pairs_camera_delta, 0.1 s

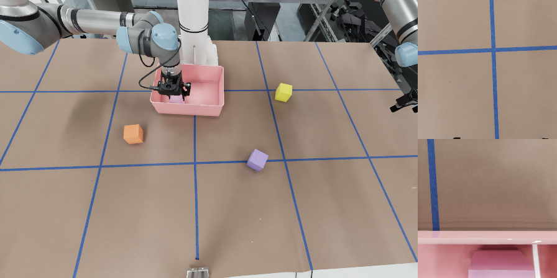R -152 -194 790, -5 42 91, -100 -5 -3, 60. L 747 -110 640, -3 41 91, -100 0 -3, 87. Camera 698, 5 -41 -91

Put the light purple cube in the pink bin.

R: position x=+0 y=+0 z=-1 grip=-34
